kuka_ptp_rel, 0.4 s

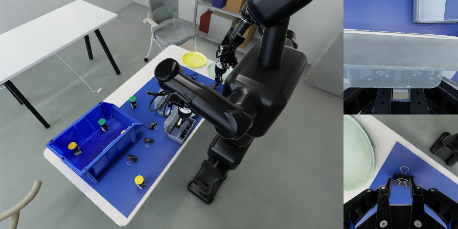R joints 92 -40 -53 102 115 -23 17, 267 -331 50, 6 -9 -99, -57 82 -11, 38. L joints -100 0 43 -102 -17 19 27, 268 85 63, 15 -4 -99, 17 -98 7, 20. Camera -49 608 957, 35 -48 -80, -81 -59 0

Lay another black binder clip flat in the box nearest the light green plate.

R: PTP_REL {A1 -1.30, A2 1.02, A3 0.33, A4 -1.41, A5 0.08, A6 0.17, A7 -0.34}
R: GRIP(11.7)
L: PTP_REL {A1 2.80, A2 -1.60, A3 1.00, A4 3.13, A5 0.71, A6 -0.26, A7 -0.70}
L: GRIP(10.7)
